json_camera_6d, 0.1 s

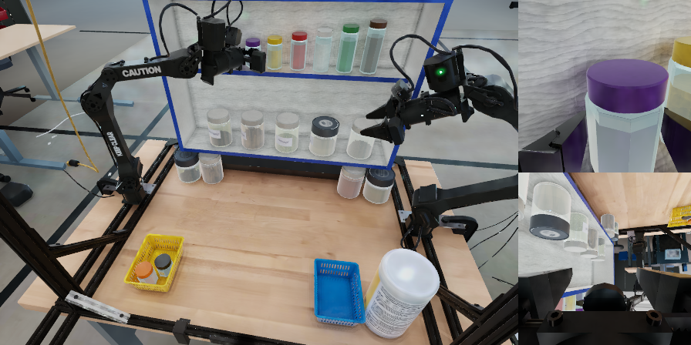R 277 -123 725, -77 15 62, -42 60 -68, 80. L -18 -360 859, 57 -47 68, 82 37 -44, 47. Camera 740, -2 -75 -66
{"right": {"position": [0.277, -0.123, 0.725], "rotation": [0.473, 0.784, 0.403, -0.423, 0.603, -0.677], "gripper": 0.080}, "left": {"position": [-0.018, -0.360, 0.859], "rotation": [0.045, -0.805, -0.591, 0.820, 0.367, -0.438], "gripper": 0.047}}

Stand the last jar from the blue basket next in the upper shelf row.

{"right": {"position": [0.273, -0.121, 0.728], "rotation": [0.484, 0.782, 0.393, -0.419, 0.602, -0.680], "gripper": 0.080}, "left": {"position": [-0.018, -0.357, 0.862], "rotation": [0.041, -0.805, -0.592, 0.821, 0.366, -0.439], "gripper": 0.027}}
